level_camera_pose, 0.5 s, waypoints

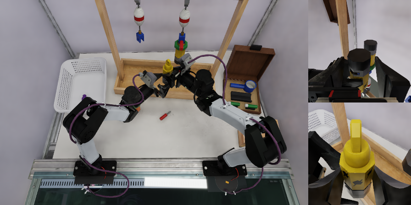R 46 685 553, -71 -1 70, 70 1 71, 44. L 38 732 546, 75 -22 62, -64 -1 77, 68. Camera 948, -2 87 50, 100 2 0
R512671388429499570570501571044 L509683387575478562436499577068

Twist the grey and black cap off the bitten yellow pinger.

R512671388429499570570501571030 L510684387575479563435500576068
